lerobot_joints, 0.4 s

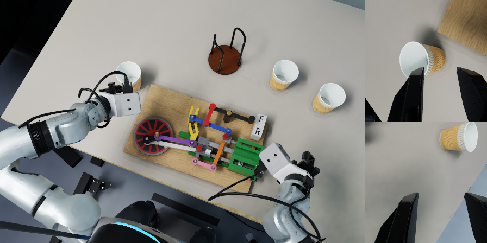R joints -61 -87 45 -36 28 70 21, 337 -222 176, 74 -6 -66, 61 -33 72, 39. L joints -74 99 -67 -34 -49 44 -9, 309 227 160, 68 -7 -73, -68 -43 -59, 29. Camera 61 -52 944, 30 14 -94, 43 -90 0
{"right_j1.pos": -60.9, "right_j2.pos": -86.6, "right_j3.pos": 44.7, "right_j4.pos": -36.5, "right_j5.pos": 27.9, "right_j6.pos": 70.1, "right_j7.pos": 20.5, "right_grip.pos": 47, "left_j1.pos": -73.5, "left_j2.pos": 98.9, "left_j3.pos": -67.3, "left_j4.pos": -34.3, "left_j5.pos": -49.1, "left_j6.pos": 44.5, "left_j7.pos": -9.2, "left_grip.pos": 36}

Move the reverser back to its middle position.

{"right_j1.pos": -60.7, "right_j2.pos": -86.8, "right_j3.pos": 46.1, "right_j4.pos": -36.3, "right_j5.pos": 26.1, "right_j6.pos": 69.6, "right_j7.pos": 20.9, "right_grip.pos": 48, "left_j1.pos": -76.3, "left_j2.pos": 94.0, "left_j3.pos": -66.2, "left_j4.pos": -37.0, "left_j5.pos": -47.4, "left_j6.pos": 61.0, "left_j7.pos": -0.8, "left_grip.pos": 37}
